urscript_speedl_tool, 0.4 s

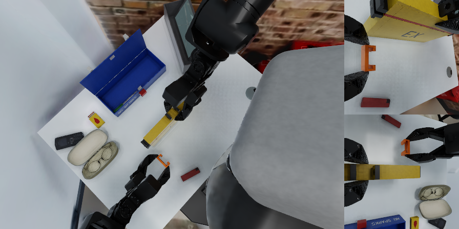R 1 707 139, -35 86 -36, -73 -1 68, 30. L -37 794 -21, 44 71 55, 70 12 -71, 50. Camera 854, 0 98 19, 100 0 0

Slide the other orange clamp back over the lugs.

speedl(in_tool([0.000, 0.000, 0.000, 0.00, 0.00, 0.00]), a=5) # right
rq_move(255) # right
speedl(in_tool([0.006, 0.020, -0.159, 0.43, -0.06, 0.59]), a=5) # left
rq_move(231) # left
